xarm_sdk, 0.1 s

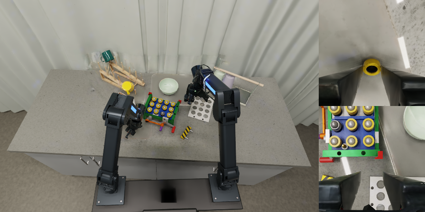R 479 -135 185, 12 31 -94, 94 -35 0, 36. L 359 197 15, 14 22 -96, -86 51 0, 28. Camera -164 44 1059, 56 -2 -83, -3 -100 0
right.set_servo_cartesian([478.9, -135.1, 185.2, 179.7, -19.2, 69.4])
right.set_gripper_position(354)
left.set_servo_cartesian([359.3, 196.7, 15.4, -179.7, 15.3, -120.7])
left.set_gripper_position(281)

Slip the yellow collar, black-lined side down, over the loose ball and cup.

right.set_servo_cartesian([478.8, -135.1, 185.0, 179.7, -19.2, 69.5])
right.set_gripper_position(349)
left.set_servo_cartesian([359.4, 197.5, 18.2, -179.7, 15.3, -120.7])
left.set_gripper_position(0)
